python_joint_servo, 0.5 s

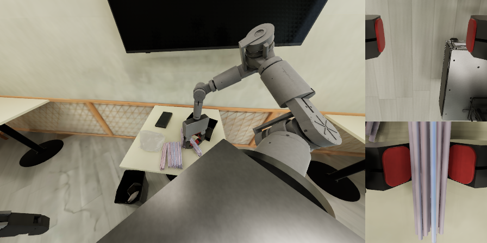R joints 25 64 -51 -86 121 56 50, 448 -402 19, 0 0 -100, -19 -98 0, 3. L joints -149 -63 125 -110 -74 133 -66, 459 420 173, -1 -4 -100, 0 -100 4, 106. Torso joints 505. Base. Head -38 42. Camera 121 -35 717, 58 -46 -67, -62 -78 0
right.servo_j([0.444, 1.120, -0.887, -1.500, 2.111, 0.981, 0.878])
right.gripper.move(0.003)
left.servo_j([-2.606, -1.091, 2.179, -1.922, -1.284, 2.314, -1.144])
left.gripper.move(0.106)
torso.move(0.505)
base.move(0.000, 0.000, 0.000)
head.move(-0.661, 0.732)

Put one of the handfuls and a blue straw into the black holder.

right.servo_j([0.499, 1.111, -0.878, -1.503, 2.142, 1.038, 0.859])
right.gripper.move(0.000)
head.move(-0.659, 0.731)
